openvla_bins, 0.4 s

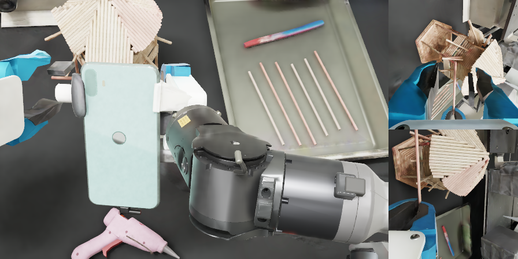R -35 -65 591, -24 -39 89, 5 -92 -39, 3. L -182 -58 558, 21 -34 92, 4 -93 -36, 29. Camera 697, 11 -41 -90

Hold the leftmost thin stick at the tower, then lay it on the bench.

128 128 128 128 128 128 0 130 124 137 128 128 128 62
